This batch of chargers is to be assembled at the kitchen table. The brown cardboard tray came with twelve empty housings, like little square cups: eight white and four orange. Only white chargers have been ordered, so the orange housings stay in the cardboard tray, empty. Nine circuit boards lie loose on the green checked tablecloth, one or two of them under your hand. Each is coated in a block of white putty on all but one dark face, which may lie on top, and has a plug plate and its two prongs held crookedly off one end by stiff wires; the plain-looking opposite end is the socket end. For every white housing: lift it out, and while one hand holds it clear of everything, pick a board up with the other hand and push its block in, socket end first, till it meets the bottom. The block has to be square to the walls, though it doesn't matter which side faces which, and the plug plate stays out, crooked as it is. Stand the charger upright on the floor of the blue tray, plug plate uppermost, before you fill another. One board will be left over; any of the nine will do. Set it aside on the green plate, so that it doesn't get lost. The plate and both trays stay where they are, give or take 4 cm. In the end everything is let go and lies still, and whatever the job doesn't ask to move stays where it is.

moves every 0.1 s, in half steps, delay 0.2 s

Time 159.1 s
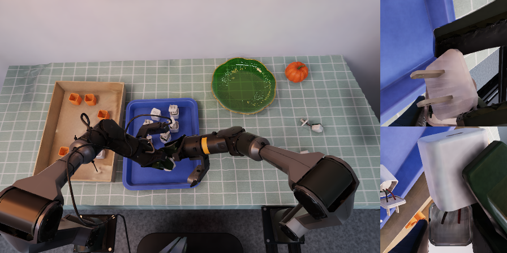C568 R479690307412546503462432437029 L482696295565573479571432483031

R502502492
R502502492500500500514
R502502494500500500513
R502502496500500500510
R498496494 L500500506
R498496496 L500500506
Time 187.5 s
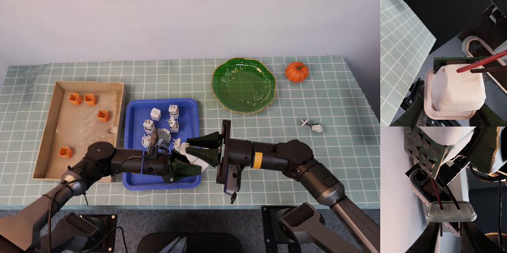C568 R498638294401507514485486402014 L505661287597522496515424437031

R502516502 L498496506
R500516502 L498496506
R500514502 L498496506
R502514502 L498496506
R502514502 L498496506
R500514502 L498496506
R500514500 L498496506
R500514500 L500496504
R494510504 L500496504
R488504507 L500496504
R481500513496502496490 L500496504
R479494517494506498490 L500496502
R481490517488514499490 L502496498
R483488519482520501490 L504496494
R489488523478526503490 L504498492
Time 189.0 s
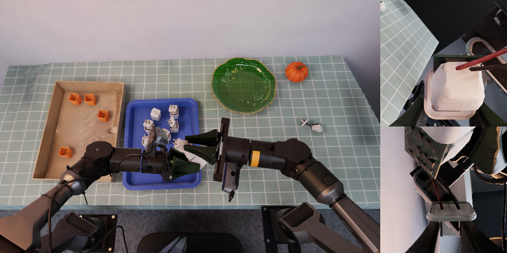C568 R496639296402510517481485403014 L504661289598522498516424437031

R493484526478528503490 L505498490
R497482526478530505490 L503498488
R501480526480532507490 L503498490
R501480520488524505490 L503498490
R501478514494514506490 L503498490
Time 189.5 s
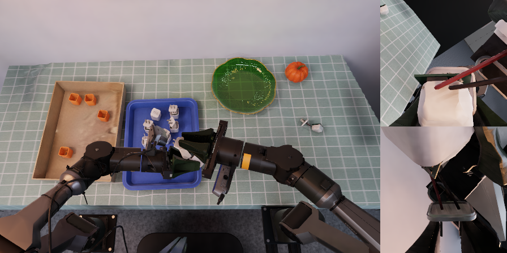C568 R494641299407517533464471412014 L504661290598522500517423438031

R499478510498508506490 L503498490
R500478508500504506490 L502498492
R498478506502504506490 L502498492
R498478506502504506490 L500498494
R498480506
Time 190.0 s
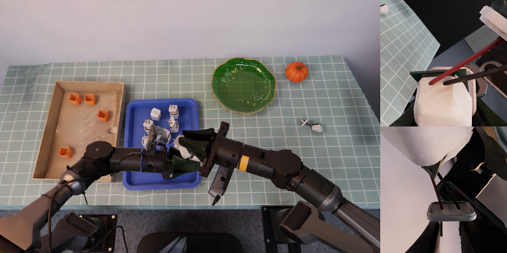C568 R494640300408517536461468414014 L505660289598522499516424437031

R500486504
R498492500 L498504502
L498504504
L500504504
L500504504
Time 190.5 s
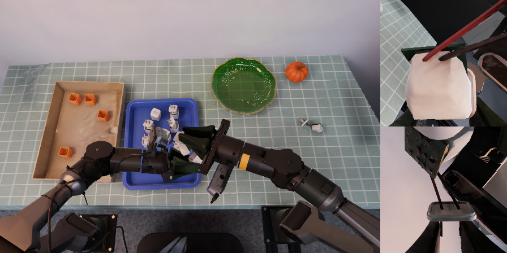C568 R494638301408515537460468414014 L505660288598521497515424437031

L498502504
L500502504
L500502502
R502498496500498496490
R502496494502498494490
R504498492502498492490
R504498492503498490490
R508500492502498494490
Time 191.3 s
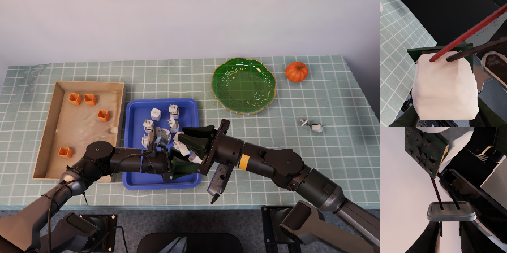C568 R494638301409517537460470414013 L505660288598521497515424437031

R510504493
R510506493
R512510493
R512514495
R512514495
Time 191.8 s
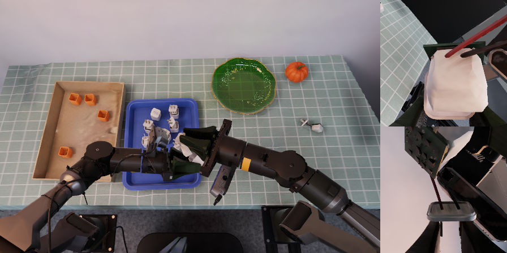C568 R496637300409518537459472413013 L505660289598522498515424437031

R508512494
R506510494
R504510494
R504510494
R502510494
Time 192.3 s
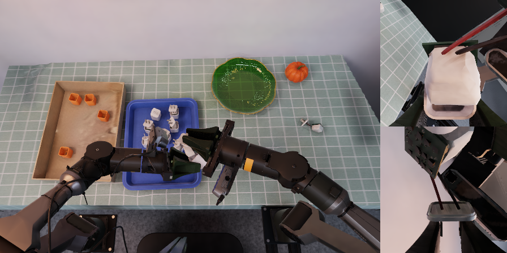C568 R497638300409518537459472413013 L505660289598522498515424437031

R502508494
R502506496
R502504496
hold
hold
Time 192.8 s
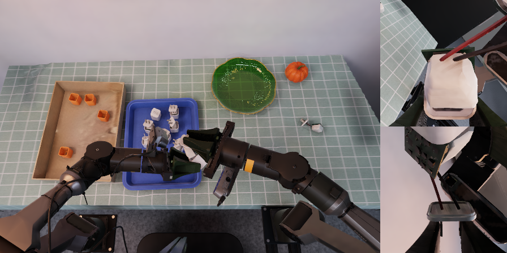C568 R497639299409518536460472413013 L505660289598522498515424437031

hold
R500504504500500502490
R500506506500498506490
R502506504
R502504502
R502504500
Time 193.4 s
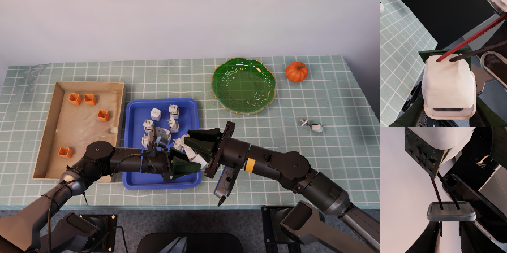C568 R498639300408516536461471413013 L505660289598522498515424437031

R504504498
R504502500
hold
hold
hold
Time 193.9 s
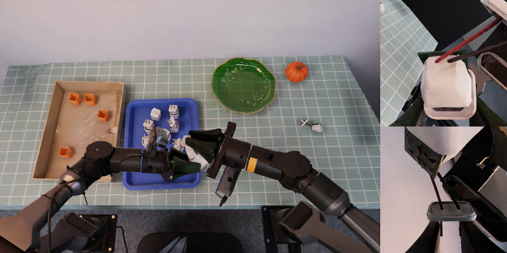C568 R498640299408516535462470413013 L505660289598522498516424437031

R500502498502498498490
R502502496506494498490
R502502492508488496490
R501504490512484497490
R501504488514482495490
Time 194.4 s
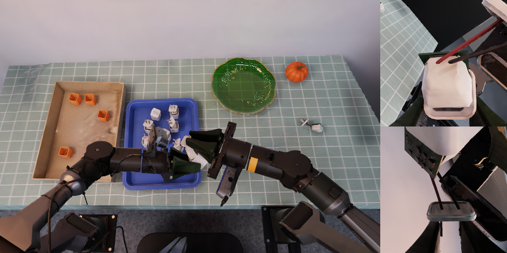C568 R499640298406515532465471411014 L505660289598522498515424437031

R499506488514482495490
R499506488514482495490
R499508488514482495490
R499508486514480495490
R499506484514480495490
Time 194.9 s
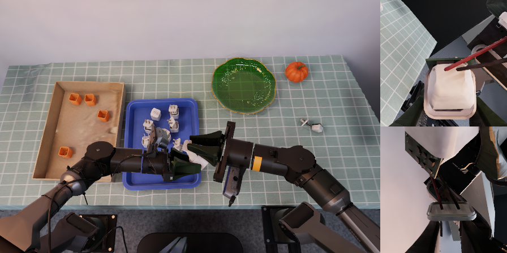C568 R499640295403514521476481405014 L505660288598522497515424437031

R497506490510486495490
R496502494506492496490
R496498498
R496496500
R496496500
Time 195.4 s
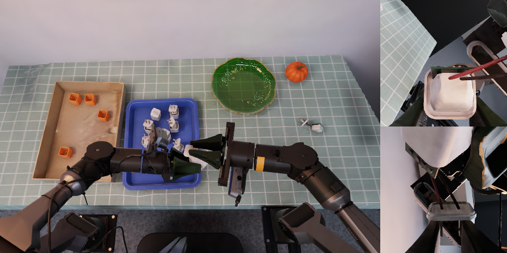C568 R500640293403516516482486403014 L505660288598521497515424437031

R496496502
R496496500
R496496500
hold
hold
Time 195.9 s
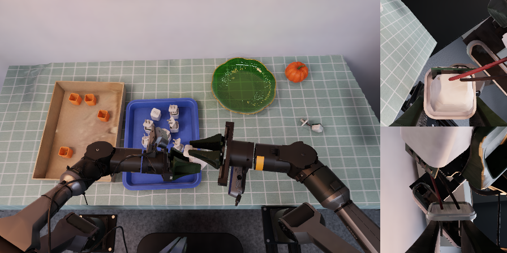C568 R499640293402516515482487402014 L505660288598521497515424437031

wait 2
R510506495500496500490
R519514487502494500490
R523520483502494500490
R525528483
R519518487
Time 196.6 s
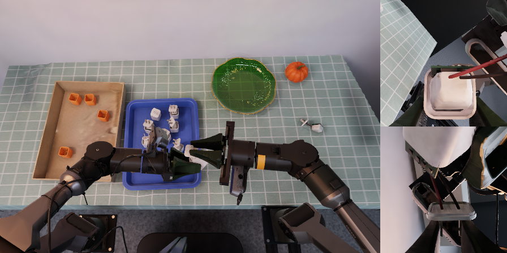C568 R501642292402516513485487402014 L505660288598522498515424437031

R510512493
R506510494
R504510496
R504510496
R504508496
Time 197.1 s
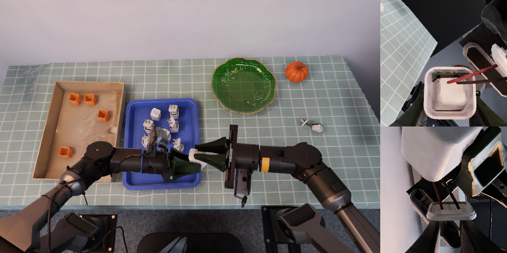C568 R502643291402515512486488402013 L505660288598522498515424437031

R504508496498500498514
R504508498498500498513
R502508498500500498509
hold
hold
hold
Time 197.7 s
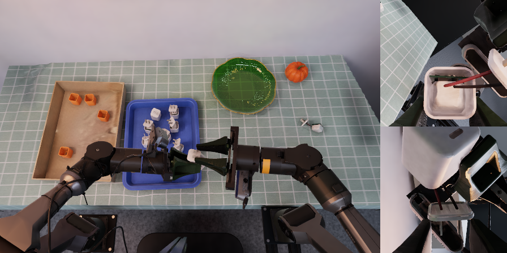C568 R503644291402516512486487402025 L505660288598522498515424437031

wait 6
R520496499
R540492496
R550492503500510502500 L492500506502490492490
R548496506498518504500 L484500509503478486490
R554500537493540510500 L463516520511454481490
R561504567491558516500 L448532531519436481490
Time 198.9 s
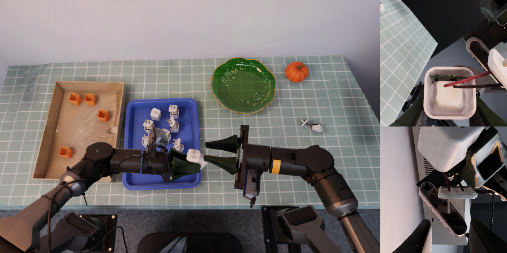C568 R510642292403515519479490403025 L504661288598519501516423438031

R575506590487572519500 L438550539526430493490
R587506607485580523500 L434558541530432508490
R598512609481580525500 L432564540529438524490
R607518606479578527500 L432570537526444535490
R615526596477576525500 L430580536517450549490
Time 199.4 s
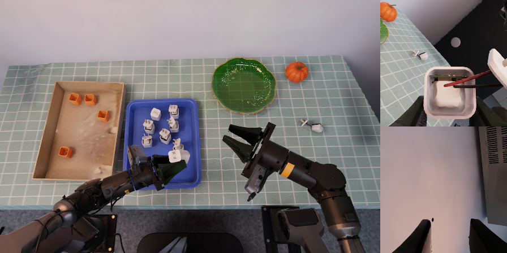C568 R524643308420507559441481422025 L492671295588512546542433439031

R620530588475574525500 L426586536511452559490
R626538581471572525505 L428590532499458562490
R628544573469572524505 L431590526489462563490
R629558565463570524505 L433594525473462563490
R629564557461568524500 L439596523463462562490
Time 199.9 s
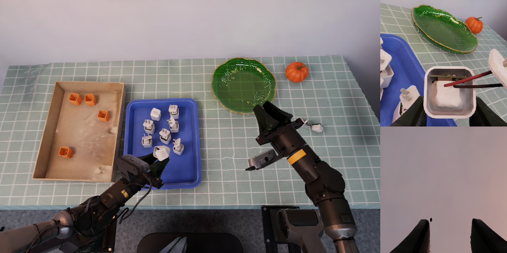C568 R548648326459510591415460466029 L476688302557538573581460457031

R630570549459568524500 L445600519451460554490
R628566541459568524500 L447604515442460545490
R625570531457568524500 L461600510446466533490
R621574522455570524500 L478592505453474524490
R616578512453568524506 L494574500467486514490
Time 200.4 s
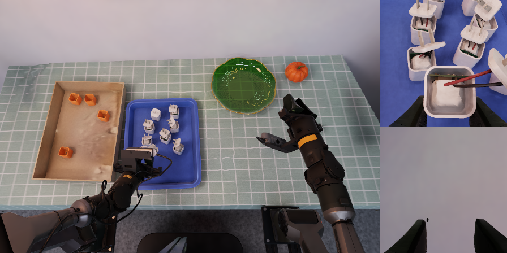C568 R576664336505537593420445526032 L462711306511578562599488496031

R612582504451568525506 L504556500480494509490
R602588495447568525505 L510540499490498503490
R595590491445568525500 L512530501494500502490
R585594484443568527500 L514516503
R579592480444570529500 L514506503
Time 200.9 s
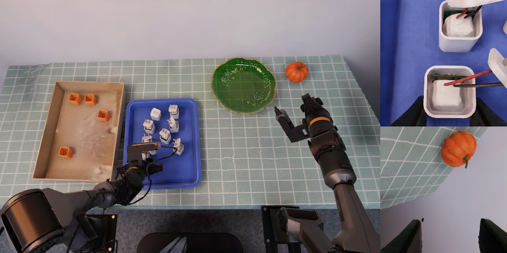C568 R596680338533568566450454573039 L460721306501585552600495505031

R567594477442572533500 L514502503
R557594477442574537500 L514502501
R539586486448568535500 L514502501
R526580491454560534500 L514502501
R512562505469544524500 L510502501
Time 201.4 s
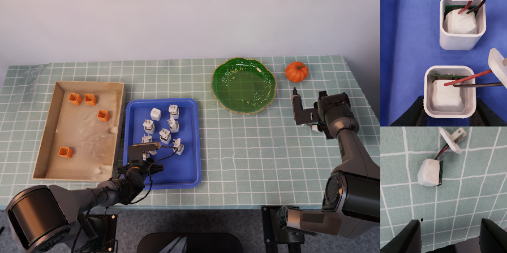C568 R610701335533594511504487599039 L461721306501585552600496505031

R503548512481530517500 L508500500
R499526510491518510500 L506500498500502498522
R500512506496510504500 L502500498500502500522
R502504500498506502500 L500502500500500500517
R502502498
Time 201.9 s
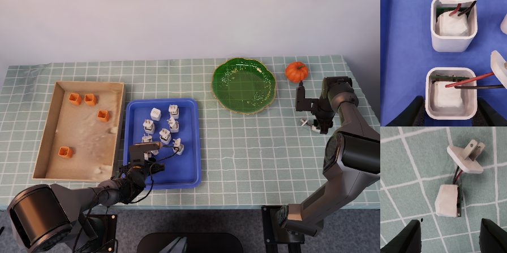C568 R611708337525597495520499598039 L462722306503586552600494503050

R502502496
R502502498
R502502498
hold
hold
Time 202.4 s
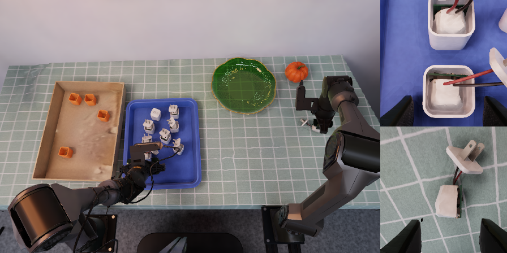C568 R611708337525597495521500598039 L462722306503586552600494503051

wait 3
R508522498502504502500 L497482490502502498500
R516542497506508502500 L497466480506502496500
R520560497506506502500 L496432466519510487500
R518570499 L492406456531516478500
R514560501 L492392468540516472500
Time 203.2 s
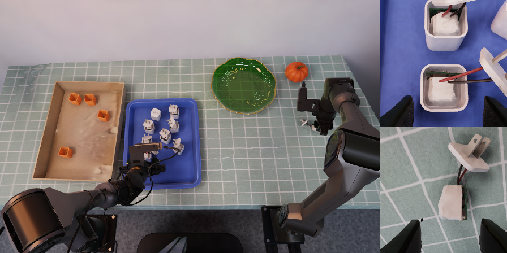C568 R613713336523597494526500597039 L463717304507583555600491501051

R512548501 L493390486542516470500
R508528502 L492412500531510476500
R506514502 L494434504525506485500
R504506500 L496464502514506495500
R502504500 L494484500508504498500
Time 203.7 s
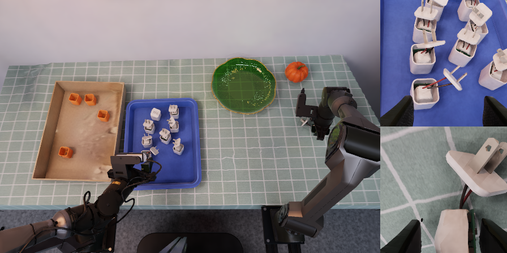C568 R615722336522597494527500596039 L463696301528564572595473487051

R502504500 L496496498
R502504500 L496500498
L496500498
L496500498
L496500498
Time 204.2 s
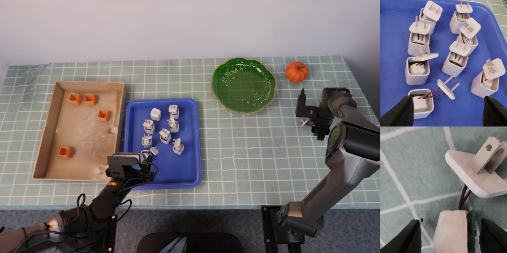C568 R615722336523597495526499597039 L463694302529561573595473485051

hold
hold
hold
hold
R500500500500500500460
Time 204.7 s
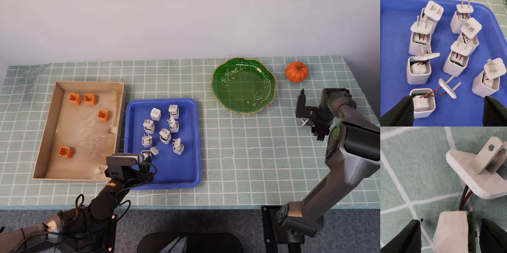C568 R615722336523597495526499597039 L462694301529561574595472485051

R500500500500500500460
R500500500500500500476
R500500500500500500478
R500500500500500500478
R500500500500500500478
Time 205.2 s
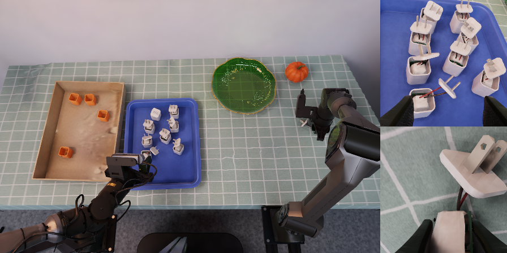C568 R615722336523597495525499597022 L462694301530561574595473484051

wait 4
R498480500
R498462500
R477446519498488500490
R454434538498476500490
R419438562498460502490
R396446577498450502490
R383456584498446502490
R379466586496446502490
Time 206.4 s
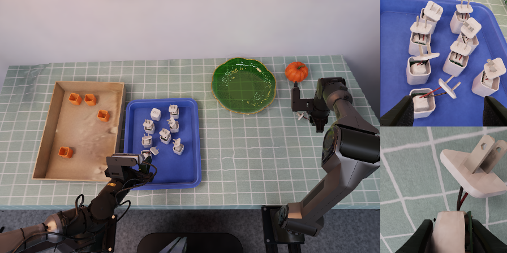C568 R605712344524597499507499600022 L462694301530561574595473484051

R377480584496446504490
R375486584496448504490
R373492586498450504490
R373496586500450502490
R380506580502454502490
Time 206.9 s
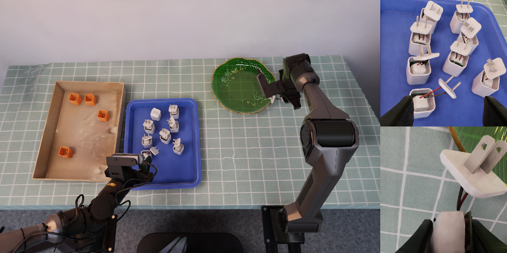C568 R580708364522597508469499595022 L462694301530561574595473484051

R386514576502458502490
R411528555498470502490
R436536539496480502490
R465538518496490502490
R484536505
